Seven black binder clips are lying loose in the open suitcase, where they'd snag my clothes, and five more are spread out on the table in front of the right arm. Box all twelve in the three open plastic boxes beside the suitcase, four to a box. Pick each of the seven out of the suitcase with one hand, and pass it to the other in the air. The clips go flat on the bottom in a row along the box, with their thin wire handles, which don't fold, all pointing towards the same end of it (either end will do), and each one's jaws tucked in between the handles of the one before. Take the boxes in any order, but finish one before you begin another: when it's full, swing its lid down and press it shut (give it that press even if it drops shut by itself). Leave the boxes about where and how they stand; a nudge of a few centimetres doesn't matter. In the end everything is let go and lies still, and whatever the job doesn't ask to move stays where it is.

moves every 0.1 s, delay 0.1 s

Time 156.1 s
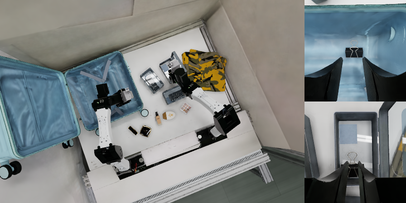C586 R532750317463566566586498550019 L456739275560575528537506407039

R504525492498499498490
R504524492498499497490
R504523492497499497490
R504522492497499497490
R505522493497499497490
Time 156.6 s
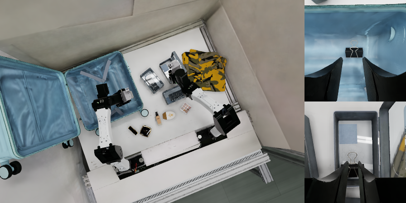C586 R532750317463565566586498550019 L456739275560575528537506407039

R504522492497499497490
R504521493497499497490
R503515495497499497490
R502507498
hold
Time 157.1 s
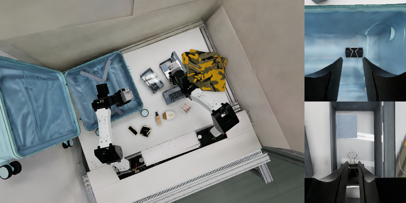C586 R533756316464568564586497551019 L456739275560575528537506407039

hold
hold
R500500500500500500517
R499499500500500500517
R499499501500500500515
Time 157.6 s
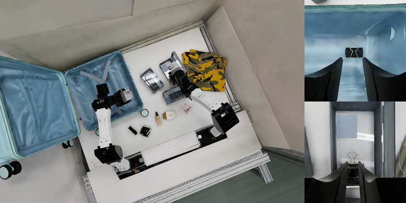C586 R533756316464568564586497551034 L456739275560575528537506407039

R498499502
R498494503501500501500
R498489503502500502500
R497477504504500504500
R496464505506500505500
R493453501507500506500
R490441498508500507500
R492432486507501506500
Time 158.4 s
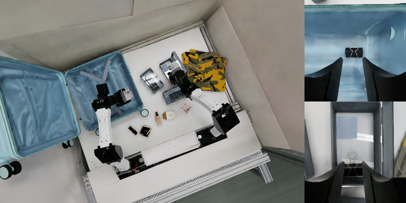C586 R533752316463566566586497551035 L456739275560575528537506407039

R494430475506502505500
R510431460502509504500
R526434450498516503500
R550447444493527501505
R568463440489535499505
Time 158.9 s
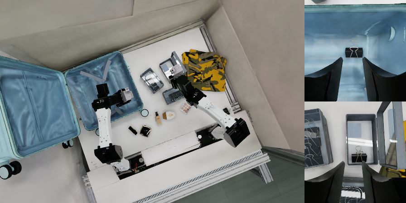C586 R534728303464560571589499546036 L456739275560575528537506407039

R584483439484543498510
R593496439482547497507
R599504440481550497511
R602507441481551497507
R604510443482552497510
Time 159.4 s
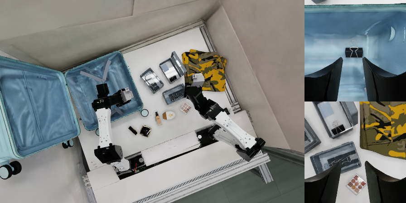C586 R559720284496572569600505500051 L456739275560575528537506407039

R608512445483554497506
R607516446484553497510
R605518446484552498507
R602521448485548498508
R597522450485545500500
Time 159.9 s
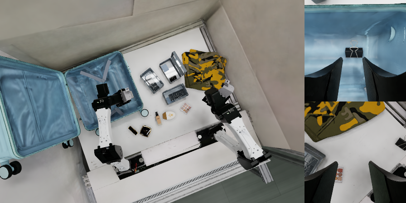C586 R596724271534582546580500440063 L456739275560575528537506407039

R588528455487538501500
R581532461488530503500
R568536472490517502500
R559536485494507502500
R540528497
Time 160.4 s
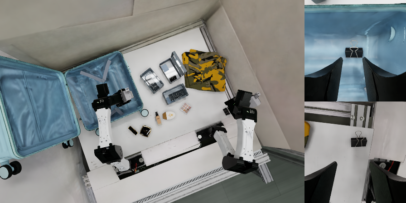C586 R629737257547587514543491410065 L456739275560575528537506407039

R528521504500495501500
R514511507501494501500
R506505505501495500500
R501503502500497501500
R499503498
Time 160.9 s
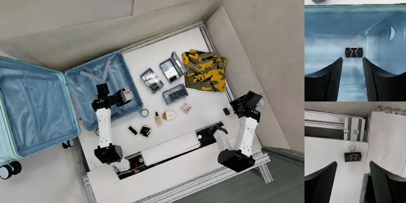C586 R637741259547587516547491412065 L456739275560575528537506407039

R498503496
R498503496
R498503495
R499503495
R499502496
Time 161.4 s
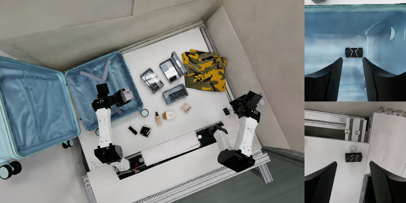C586 R636742259546587517548491413065 L456739275560575528537506407039

R499501497
R499501498
R499500498
R499500498
hold
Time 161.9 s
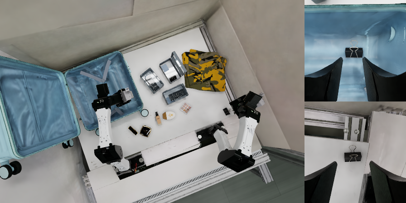C586 R636742258546587516548491413065 L456739275560575528537506407039

hold
hold
hold
hold
R501504501501500500485
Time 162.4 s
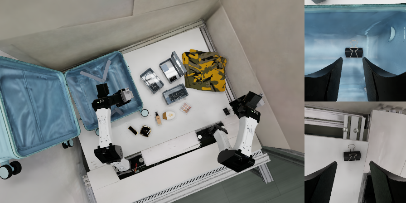C586 R636742258546588515548491413065 L456739275560575528537506407039

R501509501501500500485
R502520500501501500467
R503528502502501499477
R504528504503500499484
R505524507504500498500
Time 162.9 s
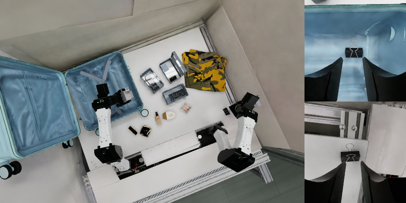C586 R635750255544589512547489413029 L456739275560575528537506407039

R506517510505500497500
R506514510506500497500
R504512509505500497500
R504511507504500498500
R504507508504500498500
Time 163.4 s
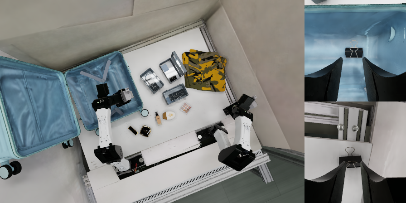C586 R635757255544589513547490412029 L456739275560575528537506407039

R504504508504500498500
R503501507504500498500
R503500506503500498500
R502500505
R502500504
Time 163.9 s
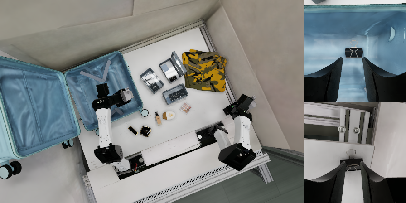C586 R636758256545588515547491412029 L456739275560575528537506407039

R502500504
R501499503
R501499502
hold
hold
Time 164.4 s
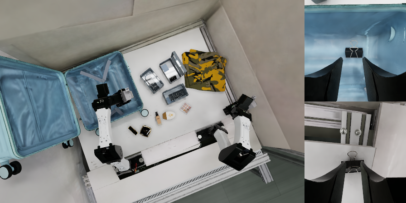C586 R636758257546587516547492412029 L456739275560575528537506407039

hold
hold
R500500500500500500478
R500500500500500500478
R500500500500500500484
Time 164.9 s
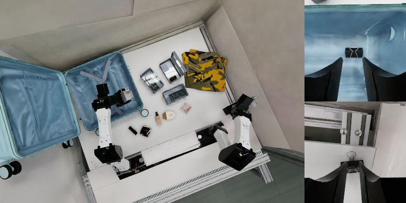C586 R636758257546587516547492412020 L456739275560575528537506407039

R500500500500500500489
R500498499500500500489
R500497499500500500489
R499486500
R497476500
R484466505
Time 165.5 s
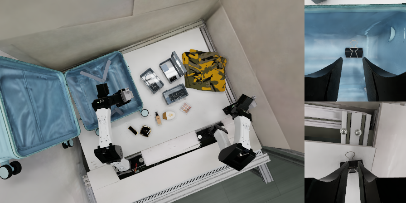C586 R636757256545588515547491412020 L456739275560575528537506407039

R474457511
R452457520
R439461520499504500490
R429467521498507500490
R427472521497510499490
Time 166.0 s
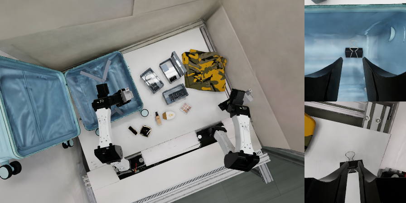C586 R616743267542588523556494418020 L456739275560575528537506407039

R429475522497512498490
R430475524499512497490
R432475528500505497490
R432476529501496496490
R432477532501482496490
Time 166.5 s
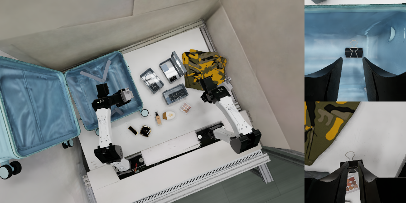C586 R583736281540589523558495419020 L456739275560575528537506407039

R431478534500470495490
R431480538500459495490
R431481541500451494490
R430484545501445493490
R426486549503442494490
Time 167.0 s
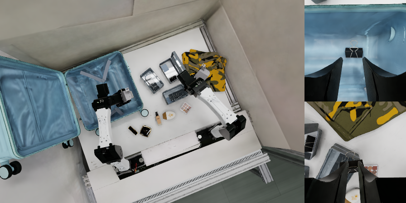C586 R555731295527587541588495453020 L456739275560575528537506407039

R423491554503440495490
R421494556503439496490
R428504560503441497490
R436513562504442498490
R458520552503451499490
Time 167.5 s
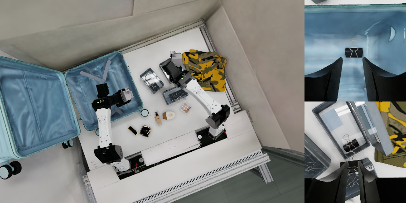C586 R530733314499585552598491517020 L456739275560575528537506407039

R475522544503459500490
R491510532504473502490
R495499523504483503490
R493497512503489503490
R493497505502493503490
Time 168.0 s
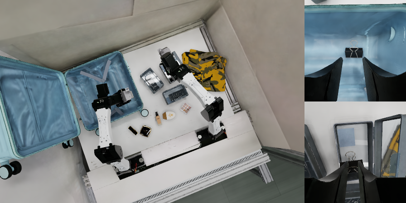C586 R526739324484585550588489547020 L456739275560575528537506407039

R494498504501495503490
R496498503501496502490
R497496503501498502490
R499496503
R500497503
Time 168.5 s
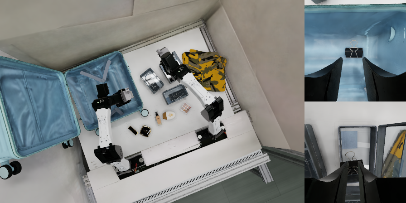C586 R524739325480584550586490551020 L456739275560575528537506407039

R501497502
R501497502
R501497502
R500497501
R500497501
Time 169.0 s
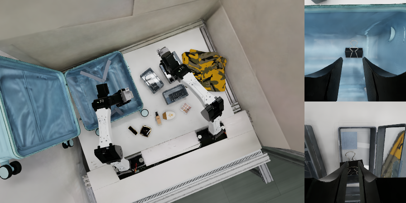C586 R525739325480584550586490551020 L456739275560575528537506407039

R500497501
R500497501
R500497501
R500497501
R500498501
R500498500
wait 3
R502501500501501500490 L502504501500500500512
R503502501502503501490 L503509502500500500512
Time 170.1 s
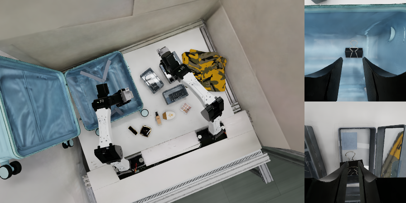C586 R524739325480584550586490550020 L456739275560575528537506407042

R506505502504505502490 L506520502499500500524
R509508503506508503490 L509530503499500499515
R510509502506508503490 L511535506500500500511
R507503504507507504490 L510535509
R503503504507505504490 L507529511
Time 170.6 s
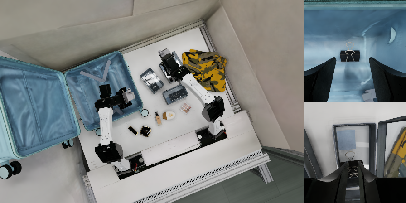C586 R527746325483584552588489546020 L458747274561575525536502407065

R502508501506503504490 L504523511
R503514498503502502490 L502515510
R503517496501502501490 L501511507
R503514496500502500490 L501508506
R503516495499502499490 L502507504
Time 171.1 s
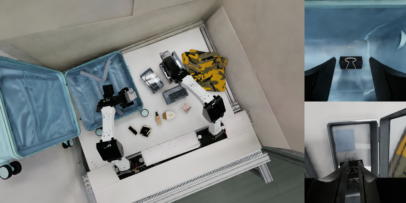C586 R528751325483582554589490544020 L459752276560575527536504407065

R505517492497501498490 L502506503
R507519490495501497490 L502506502
R507518490495501496490 L502506502
R507519489494501496490 L501506502
R507519490495501496490 L500505501
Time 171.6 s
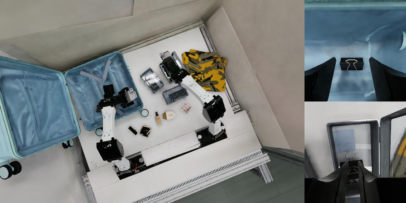C586 R528752325483583554589490544020 L460753277561575527536505407065

R506518490495501497490 L499503501
R505518491495501497490
R505518491495501497490
R505517492496501497490
R505516493496500497490
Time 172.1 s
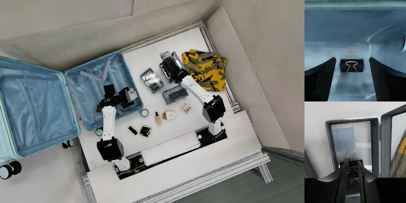C586 R528753324484584552590490543020 L460754277561575528536505407065

R504511494497500498490
R502505497
hold
hold
R500499500500500500516 L499499500500500500460
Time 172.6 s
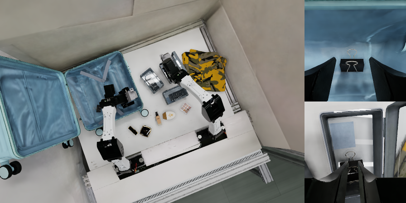C586 R529756322486585550589489543020 L460754277560575528537505407065

R499499500500500500516 L500499500500500500460
R499499501500500500515 L500499500500500500460
R499499501 L500499500500500500480
R498493502501500501500 L500499500500500500484
R497488503502500502500 L500499500500500500488
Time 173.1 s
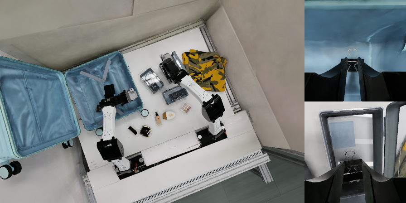C586 R530756322486586550589489543035 L460754277560575528537505407019

R495476504505500503500 L500498500500500500489
R493464505507499505500 L500497500500500500489
R489453501508500511500 L500488500
R486443498510501516500 L500480500
R481435490510501525500 L496462500499496496490
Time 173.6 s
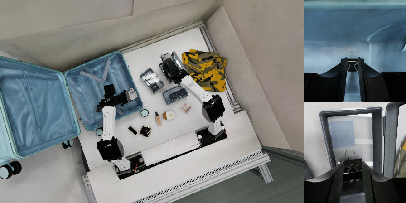C586 R530754321485585550590491542035 L460753276560575527537504407019

R474431487510502533500 L492447500499492493490
R466429481508501544511 L491433498496481482490
R461427478506500552511 L491423494493472472490
R457423473503497560519 L495415492490466461490
R454416471501494566512 L501408493489464455490
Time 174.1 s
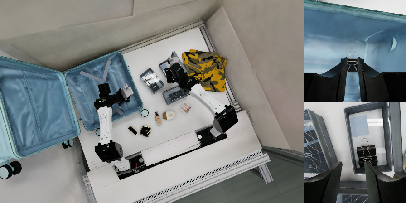C586 R525740310457573552589526538048 L456739276565568534555489417019

R452409469499488569520 L512407494486469449490
R450403465498483570513 L519411494483474446490
R447398459496474568515 L524417494480482445490
R447395451495468566507 L526420492477487445490
R446397443495462559505 L530424491478494451490
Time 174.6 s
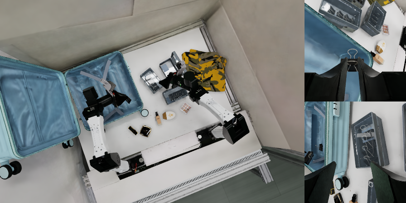C586 R511721297413531538545582536073 L461715275579537548560438449019

R447405436496458553500 L533426490480499456490
R455432441498461539500 L532435491486502466490
R462450446501466528500 L532447491490504474490
R479455464505478520500 L526459492497505484490
R490455479509487516500 L517468494502505491490
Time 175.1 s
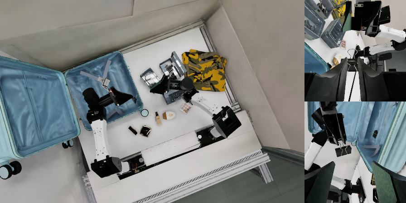C586 R496707281400493503495595530074 L471701274587515546530408473019

R497460488510492512500 L507474494505504496490
R497469492509495509500 L502478493506503499490
R497474494509496507500 L502481492507502500490
R497476495508497506500 L502482493507502500490
R497480496508497505500 L502483493507502501490
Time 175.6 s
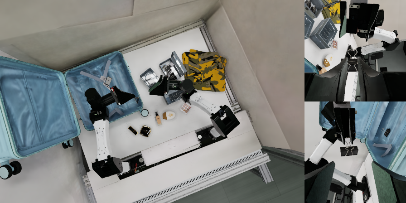C586 R496700279401486498486593533074 L472697274589511545526407473019

R498486496505498504500 L501488495505502501490
R499494496503499502500 L500496497
R500499497 L499502500
R500501499 L499504502
R500502501 L499504502
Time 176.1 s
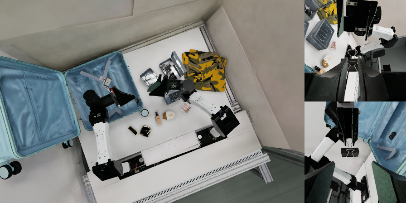C586 R495696278402482495482591538074 L473693272589509544526409467019

R501502501 L499503502
R500502501 L499503502
R501502501 L499502502
R500502501 L499501503
R500502501 L499501503
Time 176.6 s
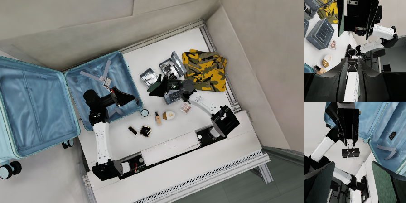C586 R495696278402482495482591538074 L473694272590510543526409468019

R500502501 L498501503
R501502501 L499502503
R500502501 L499503503
R500502501 L499503502
R500502501 L499503502
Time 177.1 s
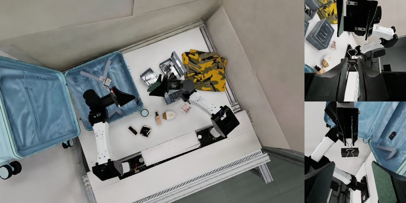C586 R495697278402482495482591538074 L473694272590510543526409468019

R500502501 L499502502
L499501501
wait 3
R496500497
R492499495
R482497490500499500500
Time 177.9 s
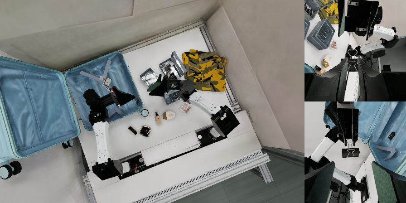C586 R495697278402483496483591537074 L473694273589510544526409468019

R473495485
R469493486
R467491490
R472493496
R475499501
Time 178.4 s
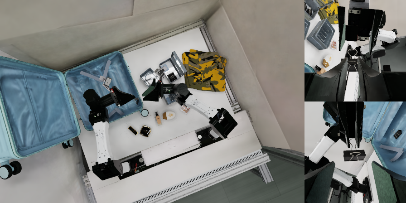C586 R486695271402482493481591537074 L473694273589510544526409468019

R482503503
R486502505
R491500505
R493498505
R494498504
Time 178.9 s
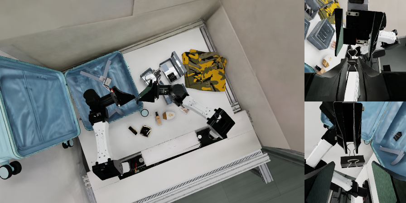C586 R482696271401484495483592537074 L473694273589510544526409468019

R494498503
R494498503
R495498502
R497499501
hold
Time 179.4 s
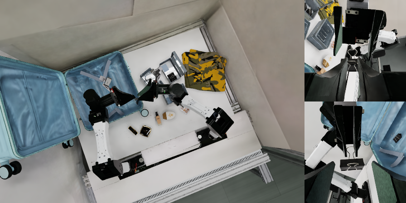C586 R481696272402483495482591537074 L473694273589510544526409468019

hold
hold
hold
R500499499500499500460
R500499499500499501460
R500500499500499500460
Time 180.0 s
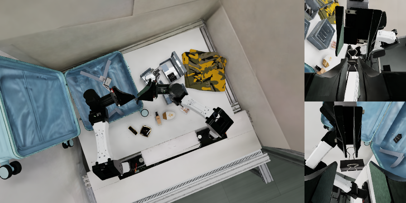C586 R481695272402483495482591537036 L473694273589510544526409468019

R500501499500499500472
R501500499500499500476
R501499499500499500488
R501499499500499501488
R501499499500499501488
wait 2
L500500500500500500521
